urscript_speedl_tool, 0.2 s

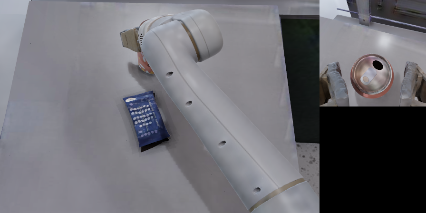R -18 831 692, -20 70 69, 96 0 29, 110. Camera 926, 0 85 52, 100 0 0

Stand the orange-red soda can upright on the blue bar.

speedl(in_tool([-0.006, 0.001, 0.001, 0.00, 0.00, 0.00]), a=5)
rq_move(118)
